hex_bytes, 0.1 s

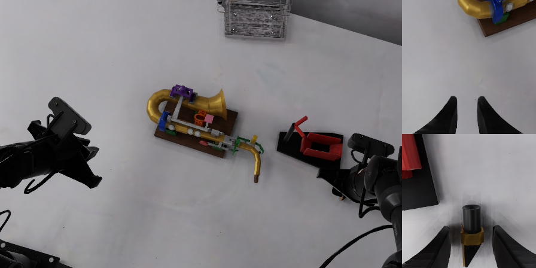R 313 886 199, 4 99 11, 93 0 -36, 36. L -215 764 251, 35 85 40, 75 0 -66, 18. Camera 899, 0 94 34, 100 0 0

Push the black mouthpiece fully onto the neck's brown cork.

7FA7FD804800800800A03800800800800800800D2E
